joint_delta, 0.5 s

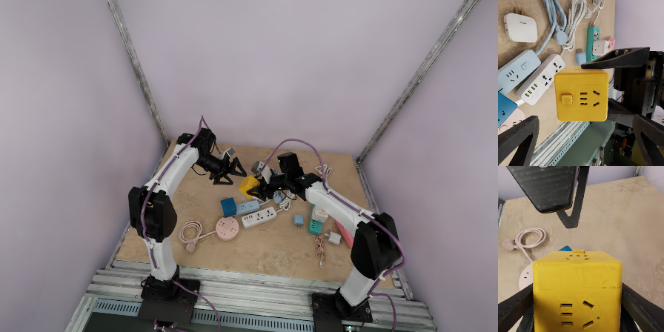R joints 33 104 83 -22 -37 -25, 353 46 212, 16 82 -55, 97 -23 -6, 60. L joints -10 110 106 -77 52 -9, 357 108 249, -4 -79 -61, -8 -61 79, 85. Camera -90 42 871, 64 3 -77, 9 -100 3

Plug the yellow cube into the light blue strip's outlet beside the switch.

R500491499498505499459 L499500500500502503501
